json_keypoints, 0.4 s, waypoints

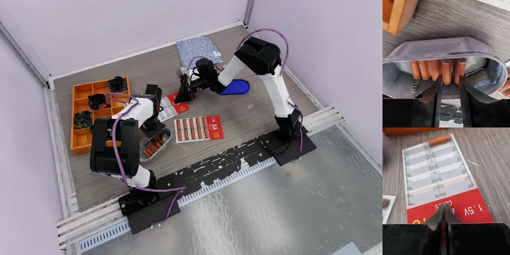R 360 39 21, 12 96 -26, 98 -16 -13, 0. L 193 197 49, 19 9 -98, 36 -93 -2, 23. Camera -265 248 873, 47 -21 -86, -42 -91 0
{"right": {"points": [345.5, -76.2, 51.3, 350.1, 40.5, 22.0, 369.7, 37.3, 19.3]}, "left": {"points": [170.8, 186.4, 165.9, 200.9, 177.6, 48.1, 185.7, 217.4, 49.0]}}

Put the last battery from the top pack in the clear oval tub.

{"right": {"points": [335.5, -82.8, 32.6, 339.4, 32.0, -3.7, 358.6, 28.3, -7.8]}, "left": {"points": [162.8, 193.6, 199.1, 208.0, 177.3, 87.2, 193.4, 216.8, 83.5]}}
